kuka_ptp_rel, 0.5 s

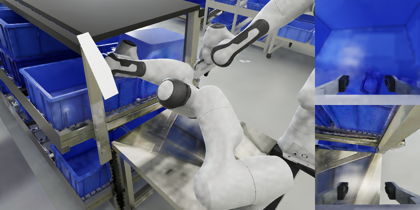R joints -7 2 19 -138 -2 148 53, 509 -198 208, 14 2 -99, 8 -100 -1, 66. L joints -30 72 42 -45 -16 126 28, 845 186 162, 36 36 -86, 15 -93 -33, 66. Camera -106 695 843, 58 -54 -61, -68 -73 0

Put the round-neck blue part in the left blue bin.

R: GRIP(66.2)
L: PTP_REL {A1 -0.15, A2 -0.13, A3 0.02, A4 -0.33, A5 0.00, A6 0.18, A7 -0.01}
L: GRIP(65.6)
